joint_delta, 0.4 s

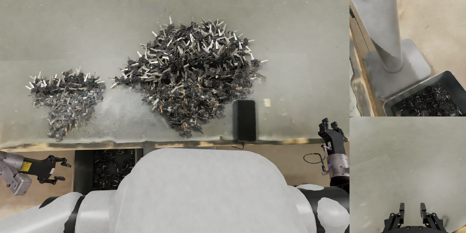R joints -60 -1 54 -124 42 19 21, 185 -527 86, 83 -31 -46, -40 -91 -12, 29. L joints -47 116 96 -101 -16 -57 -62, 52 425 61, -26 -57 -78, -91 42 0, 42. Camera 124 26 788, 15 -1 -99, -4 -100 0

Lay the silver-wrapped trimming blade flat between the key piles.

R521497504474571662311499 L527499484500507497519501
